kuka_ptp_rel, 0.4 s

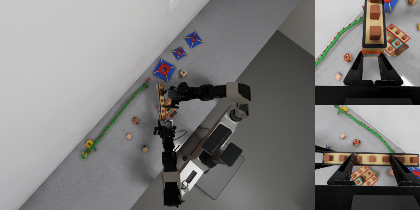R joints 35 106 -82 2 5 -10, 411 -35 251, 58 62 -52, 72 -69 -2, 77. L joints -46 97 -55 -13 12 13, 342 59 194, 71 -44 -56, -65 -70 -28, 31. Camera 294 142 1303, 11 -12 -99, -75 -67 0

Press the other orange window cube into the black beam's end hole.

R: PTP_REL {A1 0.00, A2 -0.01, A3 -0.05, A4 -0.01, A5 0.04, A6 -0.01}
R: GRIP(35.9)
L: PTP_REL {A1 0.27, A2 0.03, A3 0.02, A4 0.08, A5 -0.14, A6 0.24}
L: GRIP(0.0)
